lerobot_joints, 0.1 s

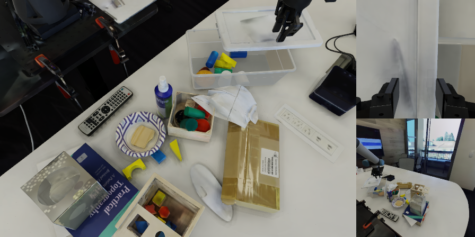R joints -153 -44 82 -128 -90 -20, 579 440 165, 0 0 -100, 73 -68 0, 36. Camera 716 -191 670, -30 34 -89, 74 67 1
{"j1.pos": -153.3, "j2.pos": -44.0, "j3.pos": 82.2, "j4.pos": -128.3, "j5.pos": -90.2, "j6.pos": -20.3, "grip.pos": 42}

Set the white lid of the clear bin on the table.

{"j1.pos": -153.8, "j2.pos": -44.2, "j3.pos": 82.5, "j4.pos": -128.6, "j5.pos": -90.2, "j6.pos": -20.8, "grip.pos": 42}
